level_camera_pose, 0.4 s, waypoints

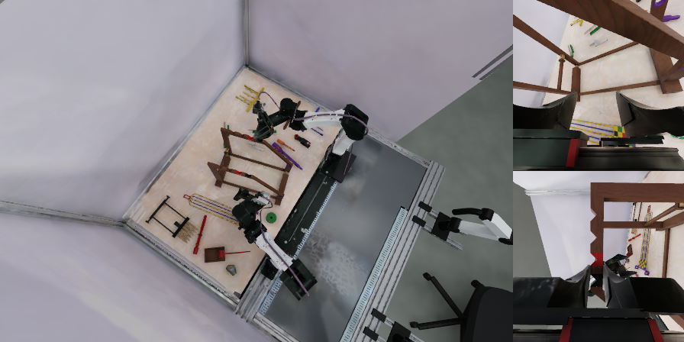R 1 1002 452, -88 -1 -47, 0 100 -2, 25. L -29 1155 233, 14 36 92, 82 47 -31, 80. Camera 1298, 1 96 28, 100 -1 0
R500750363412499453500600498025 L493789308514536592582547469080

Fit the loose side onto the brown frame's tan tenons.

R499751362412499453500600498000
